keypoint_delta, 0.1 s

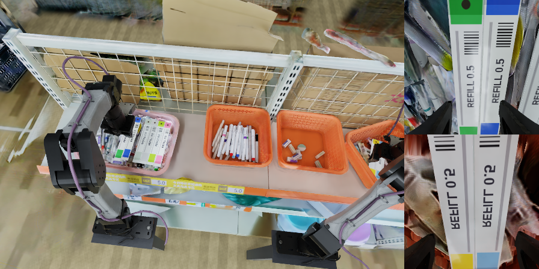R 709 871 340, -1 100 -1, 91 0 -41, 67. L -272 788 416, 1 100 -1, 99 -1 -14, 40. Camera 909, 2 88 47, 100 -2 0

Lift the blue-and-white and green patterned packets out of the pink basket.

R500500500496500502504500498 L500504501531500495466500506
